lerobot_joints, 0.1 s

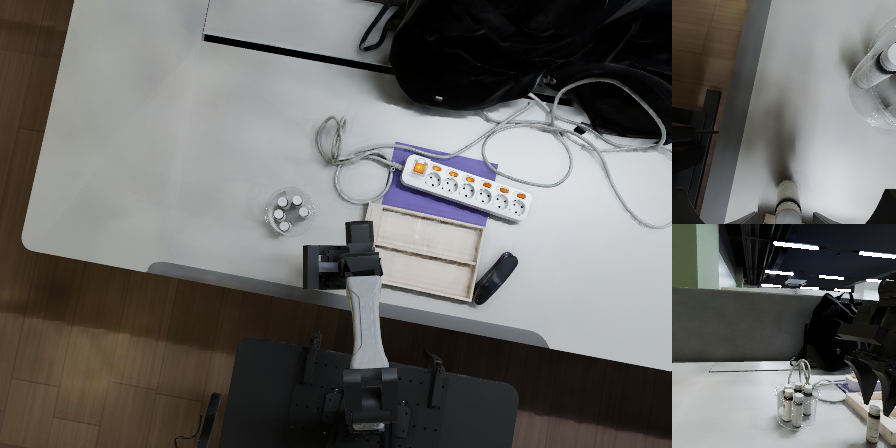R joints 13 108 77 -58 -26 -87, 327 112 85, -8 43 -90, 98 18 -1, 45. Camera 326 114 1508, 7 2 -100, 18 -98 -1
{"j1.pos": 13.0, "j2.pos": 108.0, "j3.pos": 76.9, "j4.pos": -57.8, "j5.pos": -26.3, "j6.pos": -86.9, "grip.pos": 61}

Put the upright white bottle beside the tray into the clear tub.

{"j1.pos": 13.0, "j2.pos": 108.0, "j3.pos": 76.9, "j4.pos": -57.8, "j5.pos": -26.3, "j6.pos": -86.9, "grip.pos": 14}
